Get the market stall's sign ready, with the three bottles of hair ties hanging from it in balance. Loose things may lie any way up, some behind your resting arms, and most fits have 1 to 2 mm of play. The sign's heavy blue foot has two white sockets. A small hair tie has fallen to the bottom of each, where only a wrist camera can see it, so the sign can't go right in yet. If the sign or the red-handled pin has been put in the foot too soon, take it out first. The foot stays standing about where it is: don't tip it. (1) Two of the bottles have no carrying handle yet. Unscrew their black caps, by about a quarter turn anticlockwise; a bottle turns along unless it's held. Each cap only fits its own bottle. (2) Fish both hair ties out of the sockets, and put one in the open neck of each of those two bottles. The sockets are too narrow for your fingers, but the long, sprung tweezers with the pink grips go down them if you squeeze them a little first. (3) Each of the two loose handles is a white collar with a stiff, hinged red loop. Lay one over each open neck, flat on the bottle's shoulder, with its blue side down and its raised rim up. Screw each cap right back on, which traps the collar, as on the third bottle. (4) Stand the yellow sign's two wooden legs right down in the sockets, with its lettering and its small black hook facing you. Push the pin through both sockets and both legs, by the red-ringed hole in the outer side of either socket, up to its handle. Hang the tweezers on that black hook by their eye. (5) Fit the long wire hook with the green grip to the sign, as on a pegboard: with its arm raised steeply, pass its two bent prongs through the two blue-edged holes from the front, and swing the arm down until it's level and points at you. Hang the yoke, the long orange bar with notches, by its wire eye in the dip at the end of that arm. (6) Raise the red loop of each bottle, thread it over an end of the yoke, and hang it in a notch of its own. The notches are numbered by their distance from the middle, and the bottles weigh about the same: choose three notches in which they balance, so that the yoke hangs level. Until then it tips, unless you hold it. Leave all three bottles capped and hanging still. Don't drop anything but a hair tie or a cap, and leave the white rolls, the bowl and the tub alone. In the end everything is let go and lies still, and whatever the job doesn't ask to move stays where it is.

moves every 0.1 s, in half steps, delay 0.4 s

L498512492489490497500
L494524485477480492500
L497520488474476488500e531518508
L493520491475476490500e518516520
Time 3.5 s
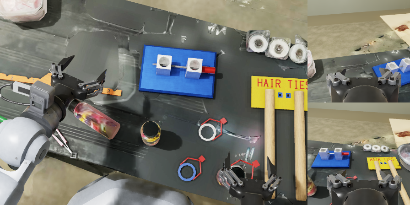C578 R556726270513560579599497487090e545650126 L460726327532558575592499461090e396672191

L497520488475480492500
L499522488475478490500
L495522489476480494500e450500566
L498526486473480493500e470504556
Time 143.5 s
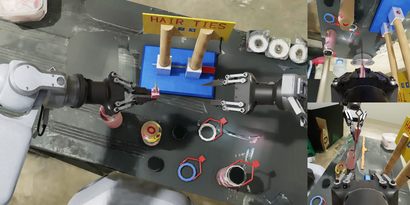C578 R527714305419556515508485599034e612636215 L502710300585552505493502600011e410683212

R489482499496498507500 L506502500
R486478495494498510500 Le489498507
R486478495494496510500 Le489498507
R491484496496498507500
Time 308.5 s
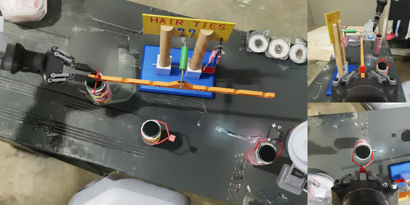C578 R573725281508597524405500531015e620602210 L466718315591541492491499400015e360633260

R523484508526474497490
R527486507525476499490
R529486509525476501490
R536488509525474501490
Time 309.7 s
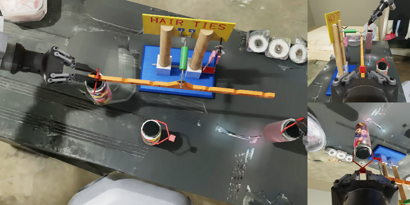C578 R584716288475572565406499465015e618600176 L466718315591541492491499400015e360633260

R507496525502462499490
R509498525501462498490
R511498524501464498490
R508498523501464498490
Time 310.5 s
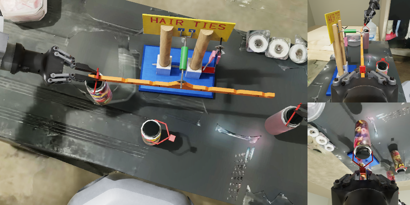C578 R583715295443571541441499420015e621601198 L466718315591541492491499400015e360633260

R504502524499462498490e481508588
R500502521501474498490
R495502514501488498490
R489502505500492500490
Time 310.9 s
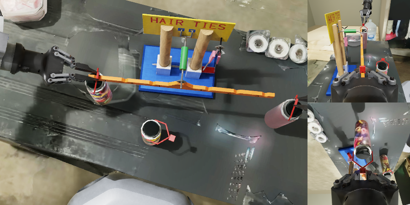C578 R582715298433571524466500406015e620602213 L466718315591541492491499400015e360633260

R486500508500492500490
R486500510500492500490
R486498510500490500490
R489500507500492500490e499516502
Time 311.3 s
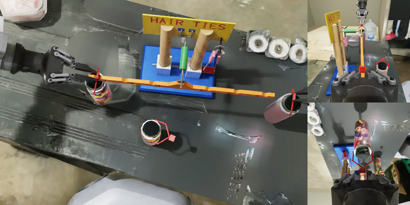C578 R581715301431572512483500402015e617603224 L466718315591541492491499400015e360633260

R495498505e502516493
R501498504
R503500503
hold
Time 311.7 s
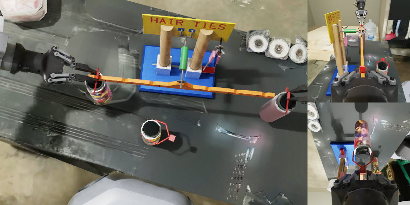C578 R578715302431572507490500401015e616603228 L466718315591541492491499400015e360633260

hold
hold
hold
hold
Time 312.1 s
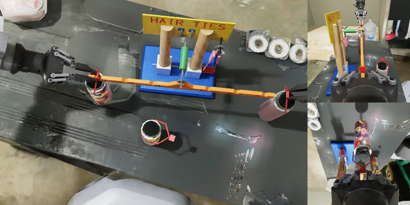C578 R578715303430572507490500400015e616605227 L466718315591541492491499400015e360633260

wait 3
R485496504501502502490
R469494507501504504490
R455496504
R455496504
R445498505
R435498505
R424498502
R424498502
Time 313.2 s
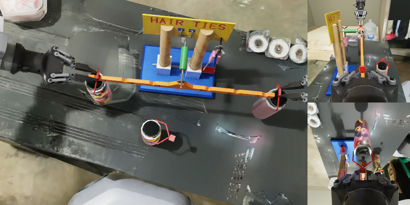C578 R573715304430571509488500401015e616605227 L466718315591541492491499400015e360633260

R422498503
R424498504
R422498505
R426498504
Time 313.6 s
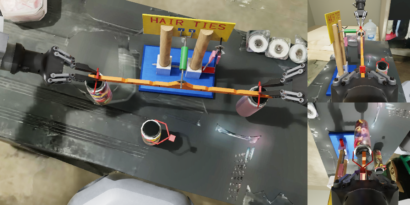C578 R560715306430571509487500401015e615605229 L466718315591541492491499400015e360633260

R452498501
R461498500
R464500504
R456498500
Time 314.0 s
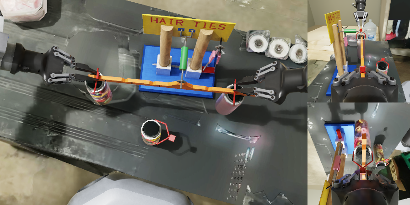C578 R545715307430571509487500401015e614605232 L466718315591541492491499400015e360633260

R466498499
R473500499
R477500500
R485500498
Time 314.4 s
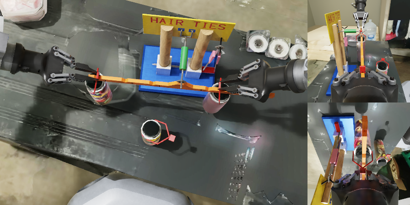C578 R537715308430571509488500401015e613605235 L466718315591541492491499400015e360633260

R493504498
R498510499
R498510501
R501512502
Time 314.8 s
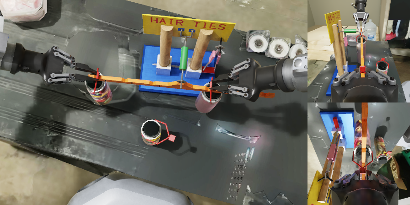C578 R533715308430571509488500401015e612605237 L466718315591541492491499400015e360633260

R500514500
R500512500
R502506499
hold
